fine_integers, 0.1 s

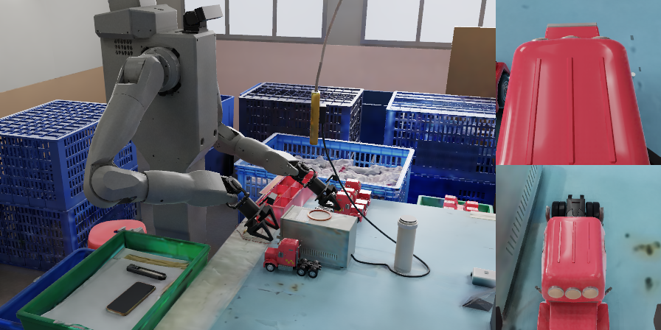R 459 -197 139, 74 5 -67, 6 -100 0, 89. L 608 229 83, 81 1 -59, 2 -100 1, 61. Camera 923 -1714 962, -32 88 -34, 94 34 0
45884,-19723,13889,-28453,-855,-12619,8923,60819,22924,8299,-28017,-302,-14163,6136

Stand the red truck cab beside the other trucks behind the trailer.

45674,-19556,13763,-28466,-801,-12562,9000,61085,22928,6488,-27952,-93,-14236,2107
